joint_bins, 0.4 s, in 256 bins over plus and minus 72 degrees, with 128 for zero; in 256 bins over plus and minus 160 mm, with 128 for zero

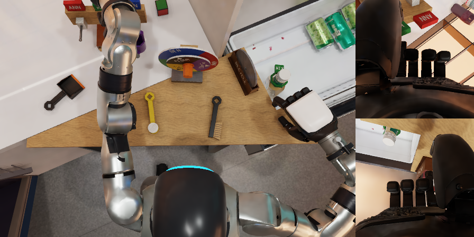R joints 19 -59 -45 10 -26 -68 14, 244 -257 78, 16 57 -81, 73 48 49, 35, tips -65 75 187, -70 128 192, -56 85 122, -74 95 116, -93 101 109. L joints -102 27 -15 52 93 -6 -68, 481 207 238, 24 31 -92, -97 0 -25, 39, tips -25 -66 197, -26 -126 203, -29 -83 134, -49 -87 131, -70 -93 128. Camera 81 27 878, 18 0 -98, -1 -100 0

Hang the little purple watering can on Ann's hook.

128 128 128 128 128 128 128 93 128 128 128 128 128 128 128 128 128 128 128 128 128 128 128 147 127 119 82 141 146 119 135 128 129 128 128 127 128 128 128 128 128 128 128 128 128 128
